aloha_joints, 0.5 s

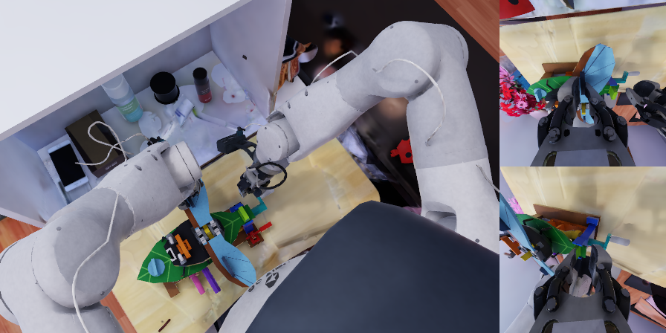R joints 19 -69 -69 -104 79 4 13, 340 -95 145, 0 42 -91, -1 -91 -42, 23. L joints -16 -95 55 -83 -86 29 -23, 404 33 187, 5 -1 -100, -6 -100 1, 7. Camera 131 39 1150, 25 -17 -95, -57 -82 0
[-0.283, -1.656, 0.954, -1.444, -1.507, 0.515, -0.394, 0.06, 0.327, -1.198, -1.199, -1.813, 1.383, 0.074, 0.233, 0.18]

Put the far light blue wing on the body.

[-0.267, -1.666, 0.964, -1.403, -1.501, 0.507, -0.444, 0.00, 0.327, -1.198, -1.199, -1.813, 1.383, 0.074, 0.233, 0.19]
